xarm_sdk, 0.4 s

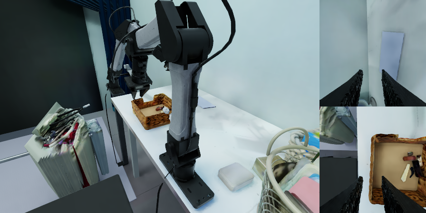R 2 -37 133, -1 32 -95, 100 1 0, 34. L 348 -18 126, 71 -33 -62, -65 2 -76, 35. Camera -223 -653 437, 42 77 -48, 88 -48 0
right.set_servo_cartesian([1.5, -37.0, 132.9, -179.7, -18.7, 90.6])
right.set_gripper_position(311)
left.set_servo_cartesian([348.5, -18.4, 125.6, -129.3, -11.6, -105.3])
left.set_gripper_position(313)

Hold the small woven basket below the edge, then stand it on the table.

finish()
